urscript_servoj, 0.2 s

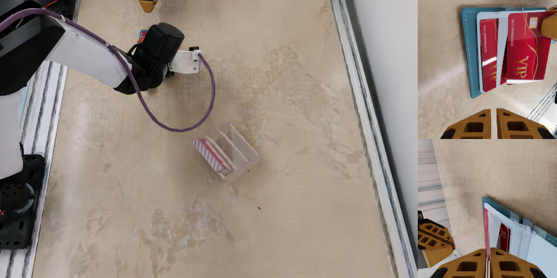R joints 40 116 55 22 -36 66, 296 74 46, 10 85 -51, -9 -51 -86, 0. L joints -2 97 53 -51 42 6, 249 184 62, -10 -66 -75, -10 -74 67, 0. Camera 382 -537 753, 2 44 -90, 100 -3 1
servoj([0.7020, 2.0283, 0.9631, 0.3819, -0.6302, 1.1466]) # right
rq_move(254) # right
servoj([-0.0395, 1.6979, 0.9323, -0.8926, 0.7295, 0.1131]) # left
rq_move(255) # left

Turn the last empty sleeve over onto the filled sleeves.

servoj([0.7176, 2.0553, 0.9902, 0.3952, -0.6070, 1.1594]) # right
rq_move(255) # right
